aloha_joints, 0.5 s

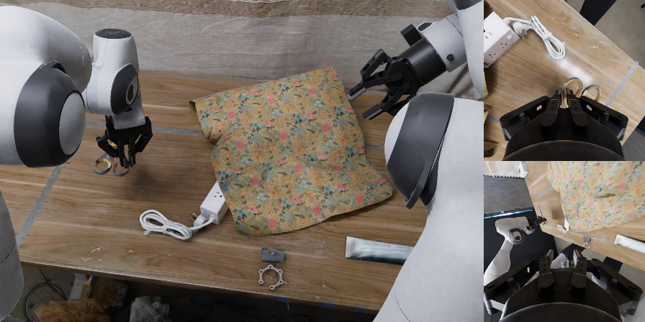R joints -21 19 4 -92 38 78 -62, 553 -243 350, -27 73 -63, -16 -68 -72, 45. L joints -14 18 15 -121 -1 131 106, 540 275 120, -14 6 -99, -51 85 12, 9. Camera -157 -96 953, 66 9 -75, 13 -99 0
[-0.237, 0.307, 0.266, -2.120, -0.018, 2.280, 1.846, 0.11, -0.362, 0.335, 0.077, -1.600, 0.670, 1.363, -1.079, 0.53]

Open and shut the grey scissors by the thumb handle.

[-0.076, 0.332, 0.203, -2.268, -0.099, 2.602, 2.342, 0.00, -0.371, 0.330, 0.079, -1.608, 0.679, 1.339, -1.100, 0.53]
